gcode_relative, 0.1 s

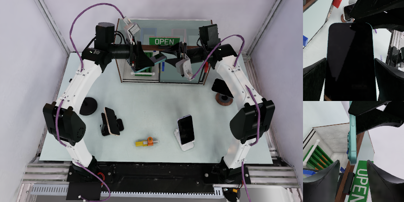R 406 -33 343, 3 96 -28, 33 25 91, 41. L 388 38 339, 25 -93 -26, -82 -35 46, 71. Camera -169 6 955, 51 2 -86, 2 -100 -2

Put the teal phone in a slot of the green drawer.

T1 G91 G1 X0.2 Y2.0 Z-0.5 A0.0 B0.0 C0.0 S40.4
T2 G91 G1 X0.0 Y0.0 Z0.0 A0.0 B0.0 C0.0 S30.6
